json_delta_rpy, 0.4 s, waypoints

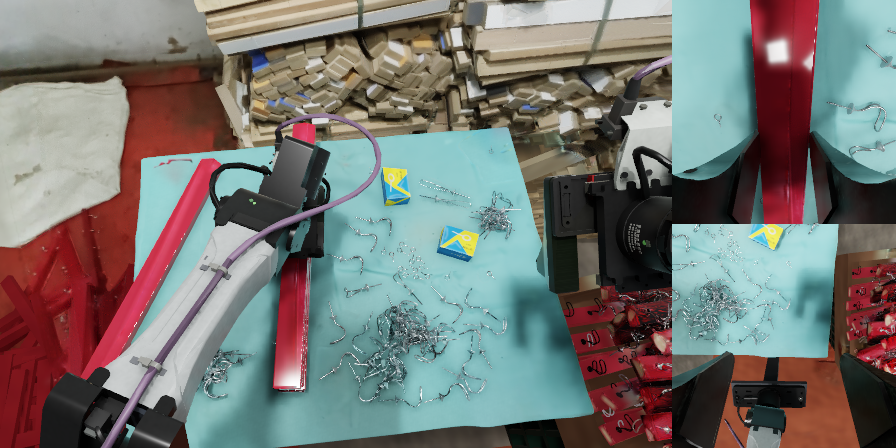R 276 -271 308, 48 0 -88, 1 -100 0, 87. L 410 33 74, 42 -6 -91, -14 -99 1, 39. Camera 148 -5 764, 38 -3 -92, -10 -99 -1

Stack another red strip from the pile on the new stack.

{"right": {"position": {"x": -0.1, "y": 0.0, "z": 0.1}}, "left": {"position": {"x": -0.3, "y": 1.1, "z": 0.0}, "rotation": {"roll": 0.1, "pitch": 0.4, "yaw": 0.0}, "grip": 0.73}}
